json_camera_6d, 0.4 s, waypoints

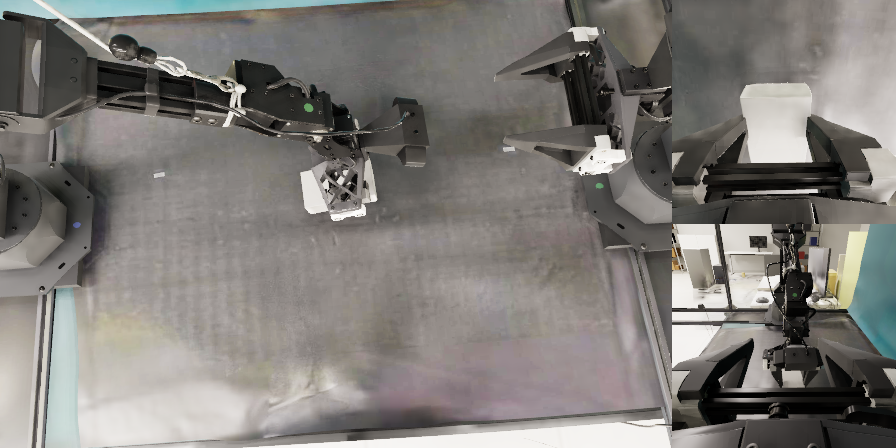R 186 -122 583, -100 7 -1, -7 -96 27, 67. L 20 -60 817, 20 27 94, 13 95 -30, 47. Camera 816, -1 -31 -95
{"right": {"position": [0.186, -0.122, 0.583], "rotation": [-0.009, -0.274, -0.962, -0.066, -0.959, 0.274], "gripper": 0.067}, "left": {"position": [0.020, -0.060, 0.817], "rotation": [0.972, -0.180, -0.154, 0.128, 0.945, -0.300], "gripper": 0.047}}

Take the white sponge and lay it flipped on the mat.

{"right": {"position": [0.186, -0.122, 0.583], "rotation": [-0.008, -0.275, -0.962, -0.066, -0.959, 0.275], "gripper": 0.067}, "left": {"position": [0.022, -0.057, 0.832], "rotation": [0.989, -0.145, -0.035, 0.128, 0.944, -0.303], "gripper": 0.037}}
